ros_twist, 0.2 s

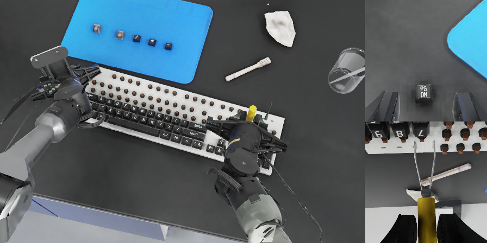R 482 -100 119, 77 -7 -63, 8 100 -1, 14. L 533 342 40, 56 48 -67, 63 -78 -3, 37. Camera 114 -38 990, 36 8 -93, 21 -98 0

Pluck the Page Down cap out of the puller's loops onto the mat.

right_twist: {linear: {x: 0.000, y: 0.000, z: 0.000}, angular: {x: 0.00, y: 0.00, z: 0.00}}
right_gripper: {position: 0.000}
left_twist: {linear: {x: 0.001, y: -0.005, z: 0.008}, angular: {x: 0.05, y: -0.01, z: 0.26}}
left_gripper: {position: 0.038}
